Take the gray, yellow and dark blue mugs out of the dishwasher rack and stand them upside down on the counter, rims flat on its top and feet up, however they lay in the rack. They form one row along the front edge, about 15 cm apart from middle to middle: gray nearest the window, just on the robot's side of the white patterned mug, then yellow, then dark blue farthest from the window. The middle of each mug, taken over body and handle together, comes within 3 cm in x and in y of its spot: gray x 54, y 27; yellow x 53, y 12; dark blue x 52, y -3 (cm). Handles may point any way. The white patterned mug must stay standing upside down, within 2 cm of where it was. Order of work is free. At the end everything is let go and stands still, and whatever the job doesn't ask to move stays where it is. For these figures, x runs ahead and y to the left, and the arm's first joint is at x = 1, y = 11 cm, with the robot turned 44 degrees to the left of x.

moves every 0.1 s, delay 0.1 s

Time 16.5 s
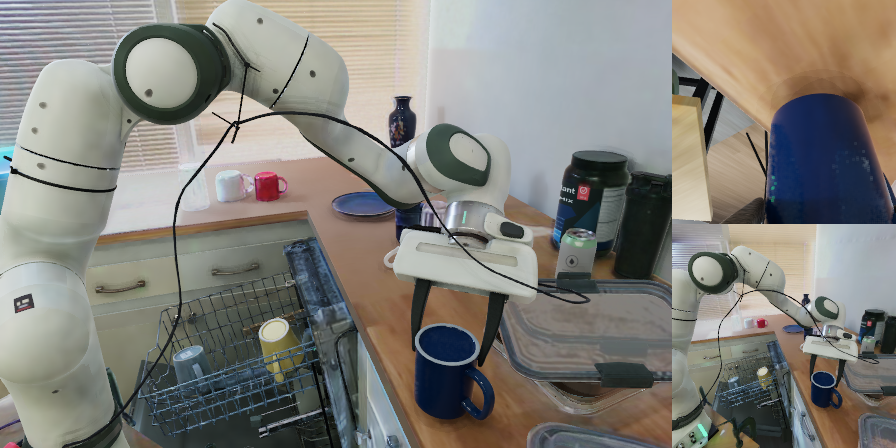C523 R533603373470566431592500460081e446511394

R498498501
R498498501
R498498501
R498498501
R498498500
R499498500
hold
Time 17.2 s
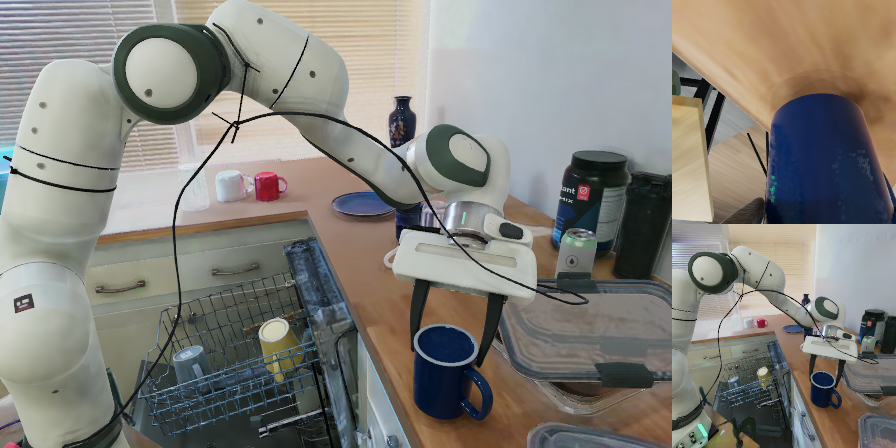C523 R532602374469566431592501460081e446511394

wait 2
R500503500
R500506500
R500507500
R501508500
R501508500
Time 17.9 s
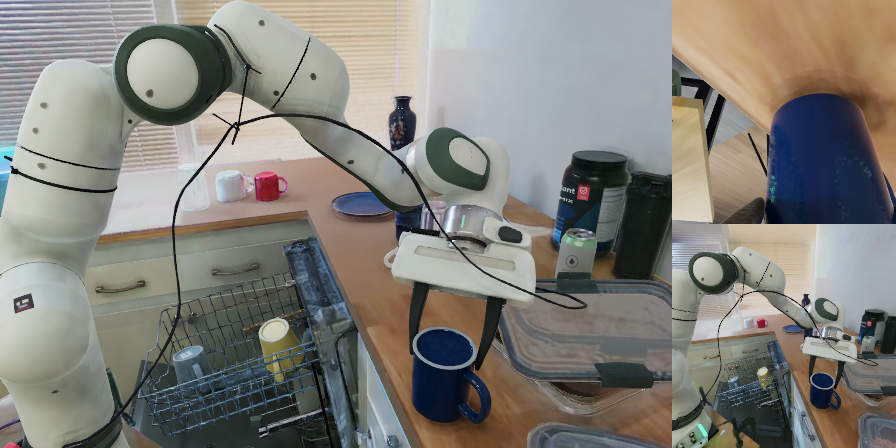C523 R532604374469566431592501460081e447512394

R501507500
R501507500
R501507500
R500507500
